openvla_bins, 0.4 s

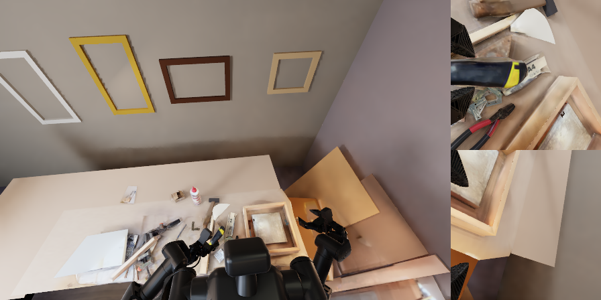R 481 395 1146, -39 -15 91, 89 -34 32, 95. L -69 561 1137, 42 14 90, 79 44 -43, 42. Camera 1336, -2 -66 -75

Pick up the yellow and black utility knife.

128 128 128 128 128 128 255 151 114 129 131 147 152 0
